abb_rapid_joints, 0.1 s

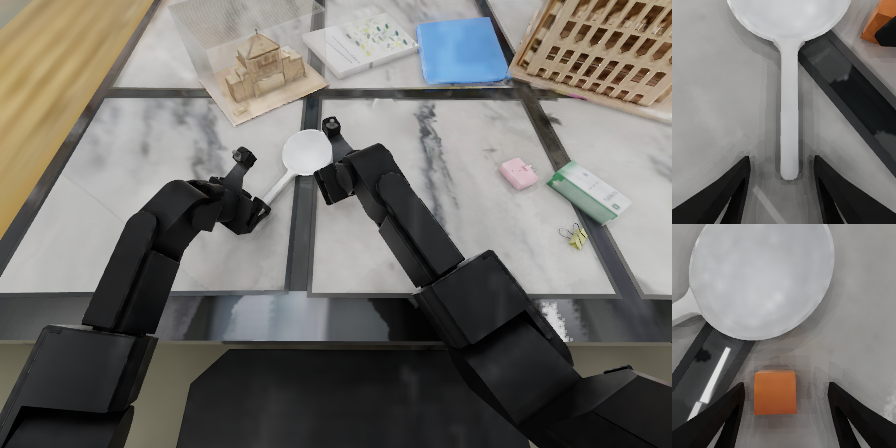R joints -23 -3 31 -79 -8 -3 67, 607 25 26, 50 26 -83, 47 -88 2, 64. L joints 9 -20 -8 92 24 -26 -59, 555 191 15, 53 -35 -77, -57 -82 -1, 50. Torso joints 269. Base. Camera 220 25 515, 50 1 -86, 1 -100 -1
T_ROB_R: MoveAbsJ [-23.2,-3.2,31.1,-79.3,-7.7,-3.2,66.5], vmax, fine, tool0;
T_ROB_R: g_MoveTo 64.3;
T_ROB_L: MoveAbsJ [8.8,-19.7,-8.3,92.1,23.8,-26.0,-59.0], vmax, fine, tool0;
T_ROB_L: g_MoveTo 49.9;
Set_torso [268.8];
Set_base [0.0,0.0,0.0];

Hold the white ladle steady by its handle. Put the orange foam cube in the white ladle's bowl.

T_ROB_R: MoveAbsJ [-23.9,-3.2,32.3,-77.2,-9.6,-4.6,65.2], vmax, fine, tool0;
T_ROB_L: MoveAbsJ [8.9,-19.6,-8.4,91.9,23.7,-26.0,-58.7], vmax, fine, tool0;
T_ROB_L: g_MoveTo 49.7;
Set_base [-0.1,-0.2,0.0];
